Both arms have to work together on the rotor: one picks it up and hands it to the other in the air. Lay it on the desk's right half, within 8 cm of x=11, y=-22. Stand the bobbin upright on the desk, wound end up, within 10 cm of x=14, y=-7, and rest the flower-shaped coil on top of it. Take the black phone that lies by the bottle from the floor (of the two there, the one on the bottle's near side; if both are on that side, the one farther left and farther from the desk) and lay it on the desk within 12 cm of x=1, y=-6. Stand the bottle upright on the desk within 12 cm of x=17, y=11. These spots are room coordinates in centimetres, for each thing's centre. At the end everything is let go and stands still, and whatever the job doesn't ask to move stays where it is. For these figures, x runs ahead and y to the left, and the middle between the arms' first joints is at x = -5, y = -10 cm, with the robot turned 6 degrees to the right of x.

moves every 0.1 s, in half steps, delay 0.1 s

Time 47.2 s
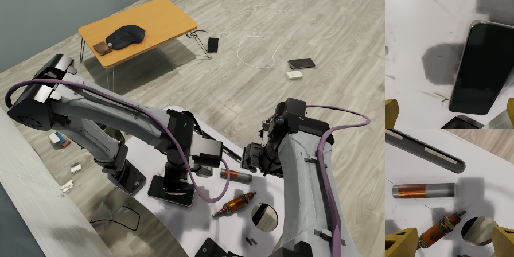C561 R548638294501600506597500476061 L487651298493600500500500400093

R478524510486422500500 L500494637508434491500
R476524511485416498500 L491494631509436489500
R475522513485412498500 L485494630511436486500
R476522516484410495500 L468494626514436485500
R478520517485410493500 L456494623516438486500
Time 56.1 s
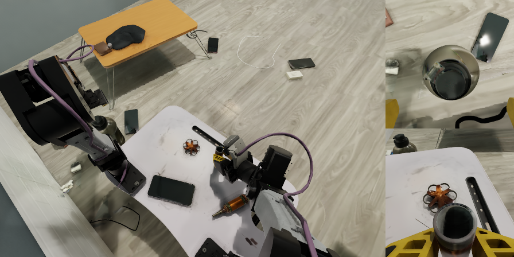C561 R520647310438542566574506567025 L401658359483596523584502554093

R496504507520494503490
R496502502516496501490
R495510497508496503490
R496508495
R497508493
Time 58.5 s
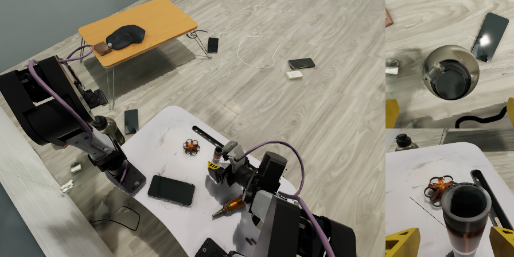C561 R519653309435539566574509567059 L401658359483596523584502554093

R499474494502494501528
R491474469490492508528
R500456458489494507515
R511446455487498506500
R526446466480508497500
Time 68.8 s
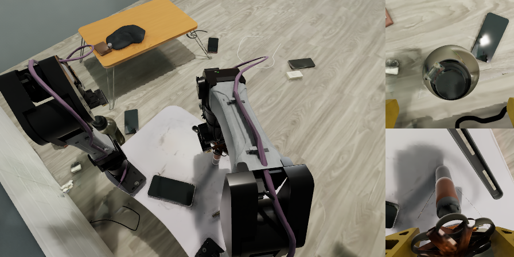C561 R521636310514598489597488523059 L401658359483596523584502554093

R496532507
R496532507
R496530510
R496528507
R496524507
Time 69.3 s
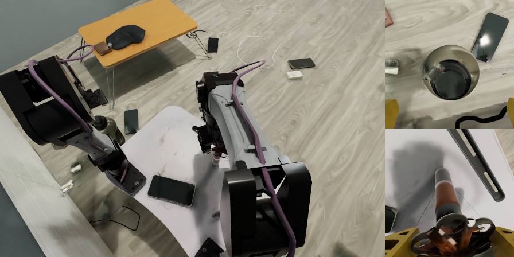C561 R521639310515598489597488523059 L401658359483596523584502554093

R497522505
R497520505
R495520504
R495518504
R496516502
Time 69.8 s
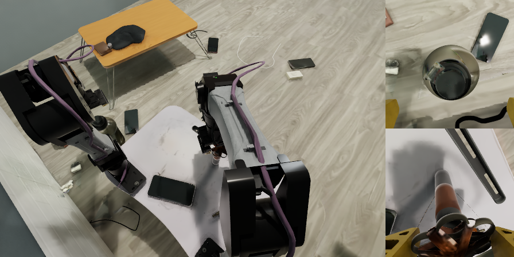C561 R521640311515598489597487523059 L401658359483596523584502554093

R499510502
hold
hold
hold
hold
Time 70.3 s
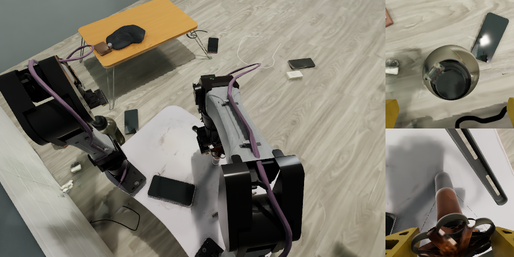C561 R521642311516598489597486522059 L401658359483596523584502554093

R500500500500500500526
R500500500500500500526
R500500500500500500523
hold
hold
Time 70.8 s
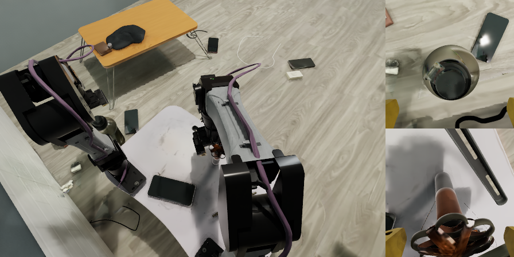C561 R521642311517598489597486522083 L401658359483596523584502554093

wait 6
R501484491496500500510 L491502499503478502500
R502468482490498501510 L484502499505456503500
R500450493498494503506 L485512498506436501500
R499436509506490509500 L488522493503426502500
R514434508518486516500 L492532490500420500500
R529430502526482523500 L494536487500416500500
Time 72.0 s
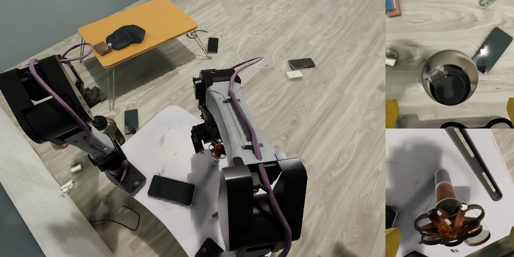C561 R521637312516598489596487524093 L400659360477595520567500574093

R561426477533486530500 L491536492502422501500
R584426460539490532500 L489532498502430504500
R588436453540492530500 L490534501502446504500
R581446461540492527500 L490536505501460506500
R561460474534492521500 L488538504503474507500
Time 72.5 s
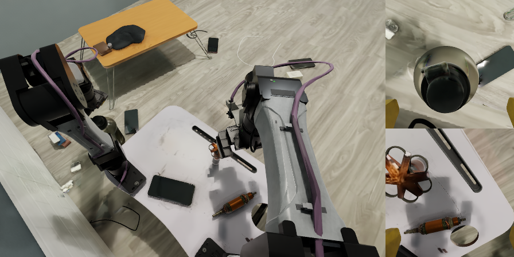C561 R539625303501600508598498520093 L400667361473596510533499595093

R551468482530494516500 L488542500503484507500
R530474493523494512500 L492546495500490507500
R518476497521494508500 L493548493499494506500
R503478502517494506500 L495550490497494505500
R497482505514494504500 L498550485495496504500
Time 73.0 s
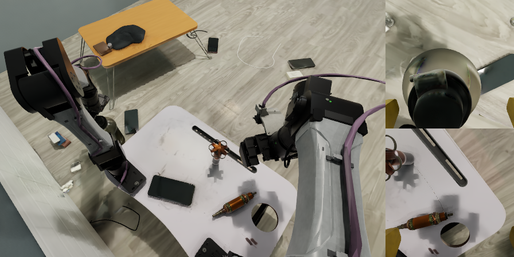C561 R548622299495599516598502518093 L399674362472596509527499596093

R494482506514494504500 L500542481493496503500
R494482506512494503500 L501534479492498502500
R495482504512496503500 L499520483493498503500
R495482504511496502500 L498514485493498503500
R496486502511496502500 L498510485493498503500
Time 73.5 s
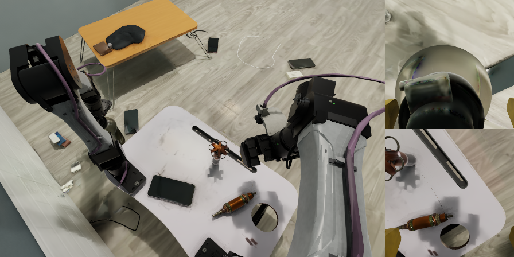C561 R548622299494598518598502520093 L400680361473596508527500596093

R498490503506498501500 L499510483493498503500
R499496502 L499508483493498503500
L499508483493498503500
L499506483493498503500
L499504487
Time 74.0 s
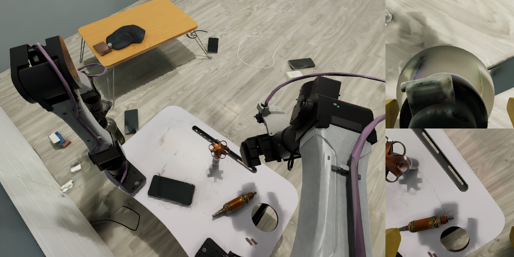C561 R547620299493597522598503521093 L400681360472596507527501596093

L500502493
L500502496
hold
hold
hold
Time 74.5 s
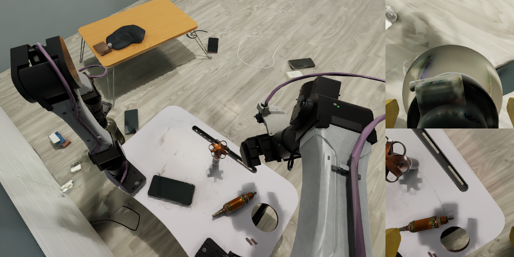C561 R547620299493597522598503521093 L399681359471596505526503597093

hold
L502500501500500500460
L502500501500500500460
L500500500500500500460
L500500500500500500460
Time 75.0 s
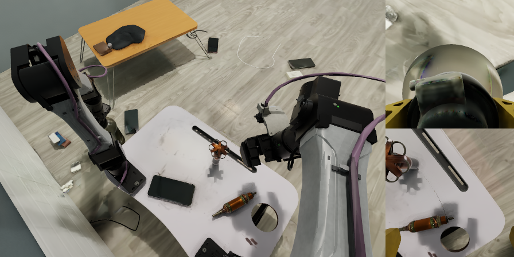C561 R547620299493597522598503521093 L400681359471596505526503597064

L500500500500500500460
L500500500500500500460
L500484500
L500468500
L504432500500504500490
L508396505503510499490
